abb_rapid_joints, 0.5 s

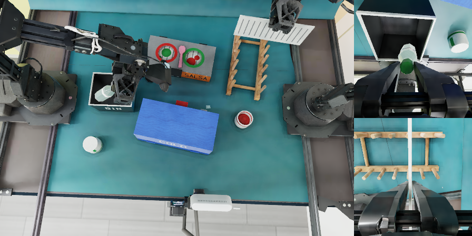R joints -54 -15 27 7 72 -46, 219 -273 190, 1 14 -99, 99 -15 -1, 4. L joints 2 6 15 -2 97 -3, 2 194 153, -4 46 -89, -100 -8 1, 19. Camera -277 6 836, 27 0 -96, 4 -100 1
T_ROB_R: MoveAbsJ [-53.9,-14.8,26.7,6.5,72.4,-46.1], vmax, fine, tool0;
T_ROB_R: g_MoveTo 3.6;
T_ROB_L: MoveAbsJ [1.5,6.1,14.6,-1.7,97.1,-2.6], vmax, fine, tool0;
T_ROB_L: g_MoveTo 19.1;

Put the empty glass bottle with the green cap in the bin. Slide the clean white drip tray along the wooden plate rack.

T_ROB_R: MoveAbsJ [-55.0,-10.6,33.5,7.9,61.1,-49.8], vmax, fine, tool0;
T_ROB_R: g_MoveTo 0.0;
T_ROB_L: MoveAbsJ [1.1,6.8,16.1,-1.8,95.0,-2.9], vmax, fine, tool0;
T_ROB_L: g_MoveTo 5.2;
